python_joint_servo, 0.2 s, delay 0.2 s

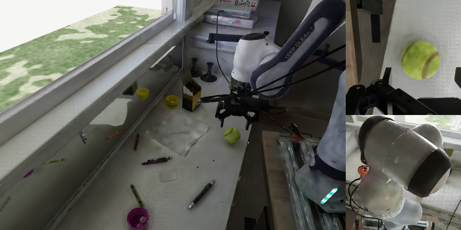R joints -6 -14 -30 -170 -15 157 68, 271 -162 70, -1 2 -100, 100 2 0, 88. Camera 378 511 645, 15 -77 -63, -98 -19 0
arm.servo_j([-0.112, -0.248, -0.520, -2.973, -0.262, 2.740, 1.191])
arm.gripper.move(0.088)

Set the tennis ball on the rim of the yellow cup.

arm.servo_j([-0.059, -0.125, -0.528, -2.987, -0.193, 2.881, 1.177])
